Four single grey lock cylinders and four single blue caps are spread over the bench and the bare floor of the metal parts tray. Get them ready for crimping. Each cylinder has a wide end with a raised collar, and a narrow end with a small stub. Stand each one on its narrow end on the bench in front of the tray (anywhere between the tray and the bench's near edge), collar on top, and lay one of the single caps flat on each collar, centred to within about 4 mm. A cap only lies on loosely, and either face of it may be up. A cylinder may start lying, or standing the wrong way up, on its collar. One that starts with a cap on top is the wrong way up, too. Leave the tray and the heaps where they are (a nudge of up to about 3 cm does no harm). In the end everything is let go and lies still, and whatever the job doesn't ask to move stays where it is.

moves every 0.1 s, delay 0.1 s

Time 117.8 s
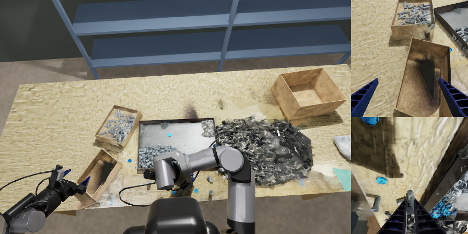C562 R516771308545589511477499597013e541688303 L382749310526559576595498469103e376712193

R509503501503497481500
R504502501502498489500
R501504502e488491495
R500505502e493488495
R500505502
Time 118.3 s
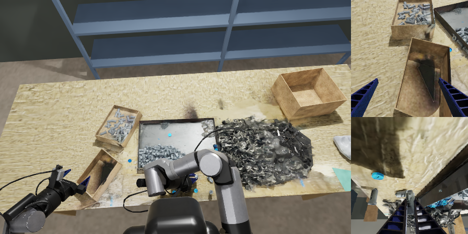C562 R519773308559579516474500597013e529687301 L382749310526559576595498469103e376712193

R500506500
R499506500
R499506500
R499504500
R499503500
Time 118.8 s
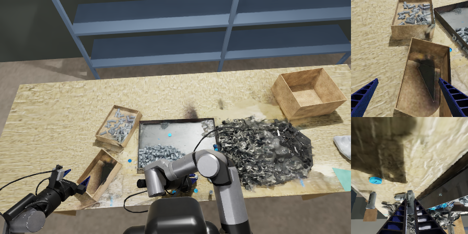C562 R519775308559579516474500596013e528687300 L382749310526559576595498469103e376712193

R499502501
hold
hold
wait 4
R500503500
R500505500
